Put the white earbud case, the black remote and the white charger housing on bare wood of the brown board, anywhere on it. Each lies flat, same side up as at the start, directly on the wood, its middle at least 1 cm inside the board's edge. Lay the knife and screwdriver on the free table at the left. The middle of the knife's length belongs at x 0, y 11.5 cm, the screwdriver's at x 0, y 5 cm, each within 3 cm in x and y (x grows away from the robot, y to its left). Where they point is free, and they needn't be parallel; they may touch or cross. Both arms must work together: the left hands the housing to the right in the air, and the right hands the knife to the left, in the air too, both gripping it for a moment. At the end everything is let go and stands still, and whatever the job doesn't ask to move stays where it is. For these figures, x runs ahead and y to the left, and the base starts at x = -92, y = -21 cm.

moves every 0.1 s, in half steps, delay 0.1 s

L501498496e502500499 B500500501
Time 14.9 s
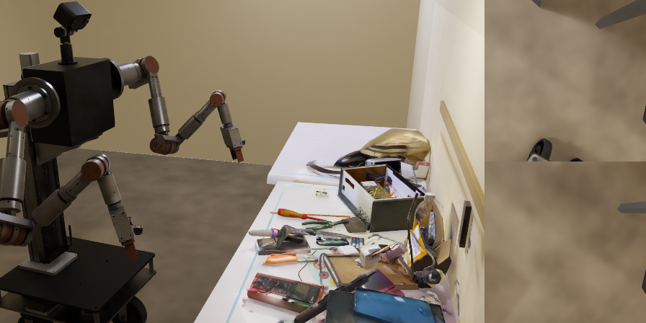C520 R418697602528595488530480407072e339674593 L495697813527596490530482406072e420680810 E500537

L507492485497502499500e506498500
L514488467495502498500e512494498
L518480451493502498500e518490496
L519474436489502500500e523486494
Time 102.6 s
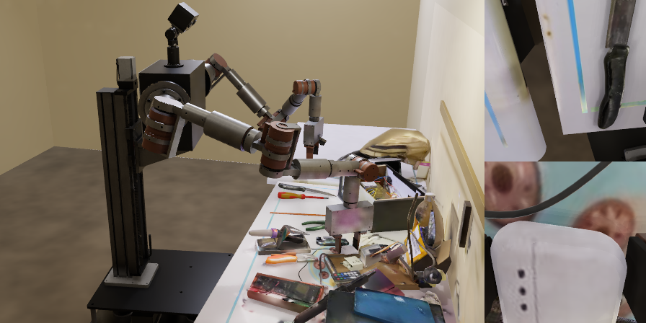C520 R583708629500600500596500529053e520619588 L572679772499600499461499408072e542652826 E500537

R500492502
R500486500
R500480500
R500472500
R475454475500486500490
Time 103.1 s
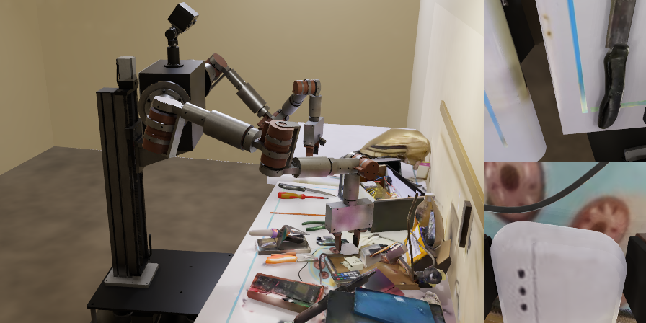C520 R583705629500600500596500529053e519617586 L572679772499600499461499408072e542652826 E500537

R450440449502474500490
R445434436500472498490
R445436437500472498490
R470462463500486500490
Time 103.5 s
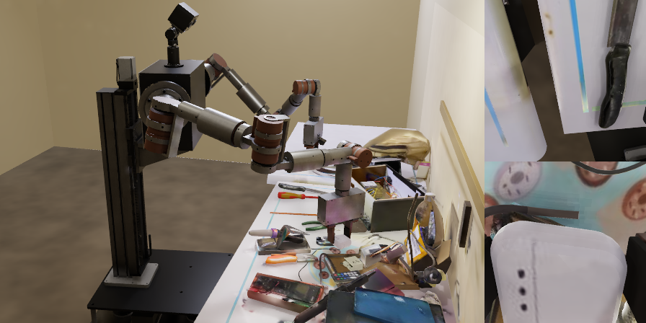C520 R573692620500600500588500547053e513611575 L572679772499600499461499408072e542652826 E500537

R495490488
hold
hold
hold
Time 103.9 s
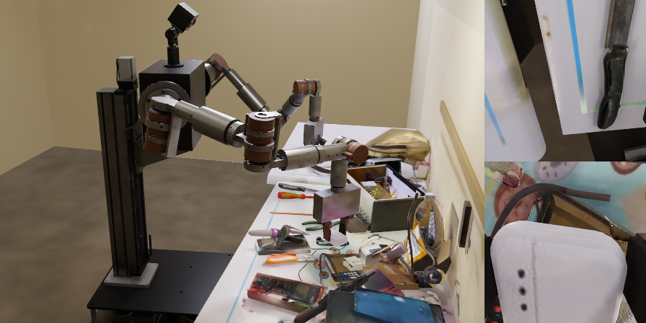C520 R570689616500600500587500550053e509608570 L572679772499600499461499408072e542652825 E500537

R500512500
R500522498500498500490
R498526498
R498526500500498500490
R500526500
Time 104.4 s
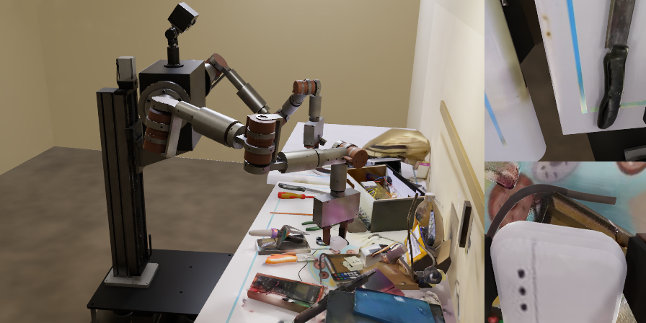C520 R570693616500600500586500550053e509610570 L572679772499600499461499408072e542652826 E500537

R500528498500498500490
R498520498
R498514498
R500514500
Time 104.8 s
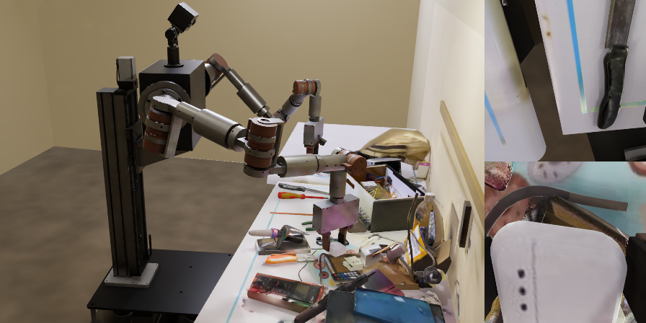C520 R570698616500600500586500551053e509612571 L572679772499600499461499408072e542652826 E500537

R500514500
R498512500
R500512500
R500512500
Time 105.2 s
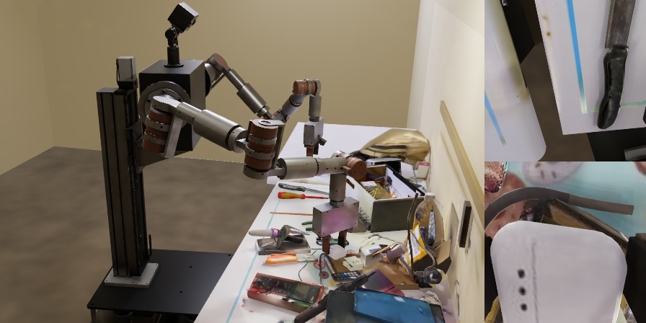C520 R570701616500600500586500551053e509613571 L572679772499600499461499408072e542652826 E500537

R498512500
R500512500
R500514500
R500508500500500500514
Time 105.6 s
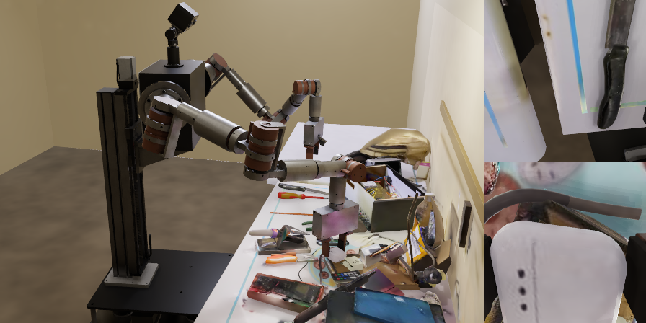C520 R570703616500600500586500551053e509614571 L572679772499600499461499408072e542652826 E500537

R498502500500500500508
hold
hold
hold
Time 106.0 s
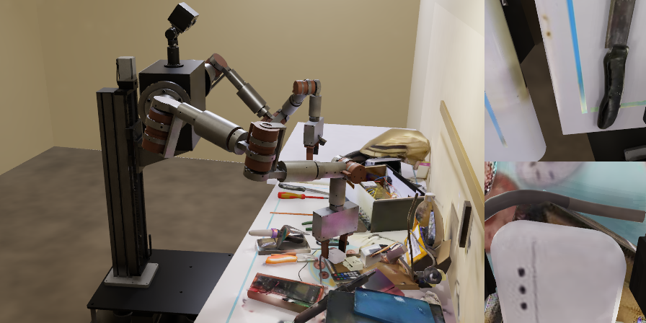C520 R570704616500600500586500551060e509614571 L572679772499600499461499408072e542652826 E500537

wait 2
R500492500
R502484500
R502478500
R500472500
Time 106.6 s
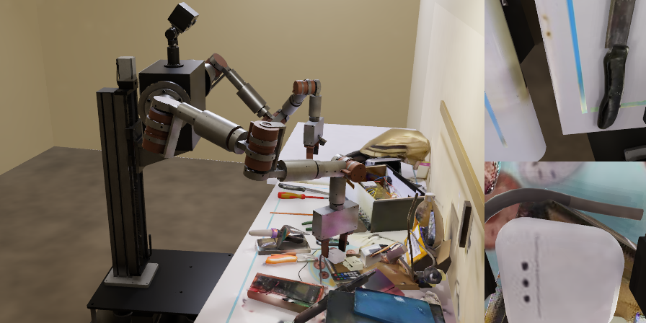C520 R570702616500600500586500552060e509613571 L572679772499600499461499408072e542652826 E500537

R498450500500500500512
R496426502500500500512
R496418504
R496418502
